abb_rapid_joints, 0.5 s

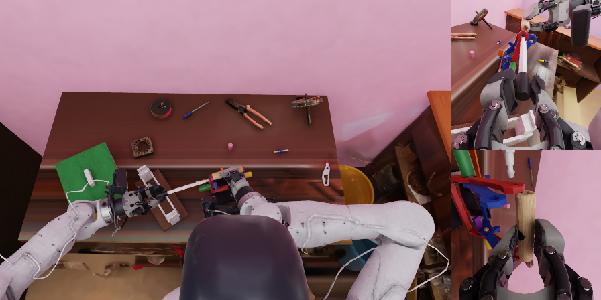R joints 14 -51 -15 -129 -65 0 62, 442 -9 212, 77 40 -51, 49 16 86, 21. L joints 22 -12 4 -99 28 -47 35, 382 196 193, 31 -95 2, -92 -29 27, 18. Camera 78 14 1111, 45 -2 -90, -1 -100 1
T_ROB_R: MoveAbsJ [14.3,-51.0,-15.3,-128.8,-64.7,0.0,62.0], vmax, fine, tool0;
T_ROB_R: g_MoveTo 20.6;
T_ROB_L: MoveAbsJ [22.3,-12.1,4.3,-99.5,27.9,-47.5,35.3], vmax, fine, tool0;
T_ROB_L: g_MoveTo 17.5;

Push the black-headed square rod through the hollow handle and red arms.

T_ROB_R: MoveAbsJ [13.2,-51.2,-16.9,-128.2,-66.8,0.8,61.3], vmax, fine, tool0;
T_ROB_R: g_MoveTo 0.0;
T_ROB_L: g_MoveTo 0.0;
